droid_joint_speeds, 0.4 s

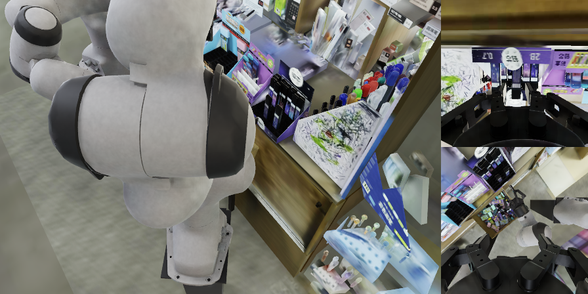R joints -1 -40 0 -134 0 92 44, 184 -102 429, -1 -3 -100, -54 -84 3, 85. L joints -84 79 60 -118 41 139 -9, 299 -137 74, 100 2 -1, -2 100 -2, 35. Camera -125 -739 925, 27 52 -81, 88 -47 0

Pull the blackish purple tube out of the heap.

[0.00, 0.00, 0.00, 0.00, 0.00, 0.00, 0.00, 0.00, 0.14, -0.64, -0.01, -0.25, -0.02, 0.28, 0.22, 0.73]
